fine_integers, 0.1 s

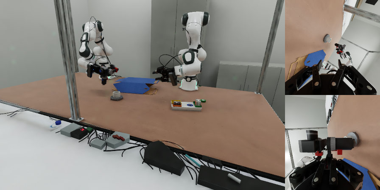R 509 -75 197, 6 97 -25, -10 -25 -96, 13. L 459 333 210, 10 -96 -25, 51 -17 84, 65. Camera 1665 804 487, -85 -41 -32, -43 90 0
50919,-7537,19702,-18203,1301,152,1254,45890,33255,20997,17506,5602,-2926,6500

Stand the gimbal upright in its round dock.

50552,-3333,20534,-16937,245,456,0,47089,29138,20557,16953,4051,-1815,6507
